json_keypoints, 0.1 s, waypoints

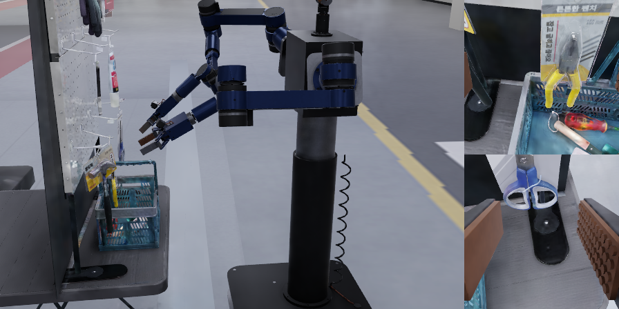R 575 -253 295, 71 -13 -69, -21 -98 -3, 43. L 572 126 344, 88 9 -47, 11 -99 1, 75. Base. Camera 471 1786 919, -11 -93 -34, -99 12 0
{"right": {"points": [489.9, -238.2, 378.4, 581.7, -222.5, 296.4, 568.6, -284.4, 294.4]}, "left": {"points": [466.9, 115.0, 400.5, 577.6, 78.3, 345.1, 567.3, 173.1, 343.8]}, "base": [0.0, 0.0, 0.000]}

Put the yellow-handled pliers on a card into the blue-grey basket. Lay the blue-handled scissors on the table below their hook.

{"right": {"points": [492.8, -234.8, 375.1, 584.6, -219.0, 293.1, 571.6, -280.6, 290.9]}, "left": {"points": [470.1, 109.9, 397.9, 581.0, 73.2, 343.0, 570.2, 167.9, 340.5]}, "base": [-0.4, 0.1, 0.000]}
